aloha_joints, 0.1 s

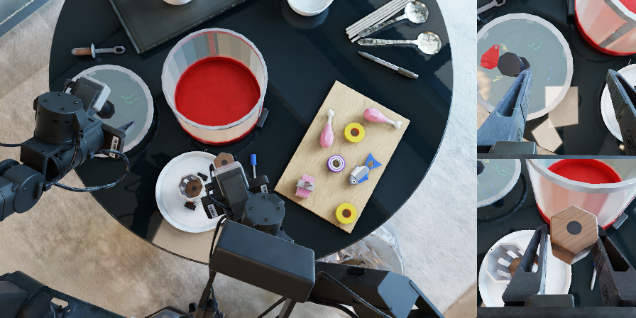R joints 64 110 -59 -46 -30 -17, 339 81 187, 67 56 -49, 64 -77 0, 35. L joints -7 66 -40 -6 3 1, 352 298 202, 64 -6 -76, -9 -100 0, 64. Camera 239 19 960, 15 6 -99, 34 -94 0
[-0.130, 1.156, -0.698, -0.111, 0.055, 0.014, 0.64, 1.124, 1.924, -1.027, -0.806, -0.530, -0.292, 0.34]

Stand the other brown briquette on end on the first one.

[-0.130, 1.156, -0.698, -0.111, 0.055, 0.014, 0.65, 1.192, 1.975, -1.030, -0.840, -0.590, -0.286, 0.09]
